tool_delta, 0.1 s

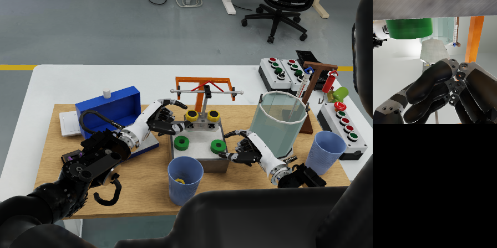R 165 648 590, -96 -4 27, 27 1 96, 57, tips -47 117 181, -48 192 195, -54 128 145, -73 134 134, -93 140 125. L 58 576 617, 97 -18 15, -16 -3 99, 46, tips 34 102 190, 36 182 201, 41 122 149, 63 127 142, 84 130 134. Camera 742, 7 70 71, 99 -10 0

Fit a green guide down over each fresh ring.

R500500500500500500506t500500500i500500500 L516490477492511499511t500499500i500502500m500500500
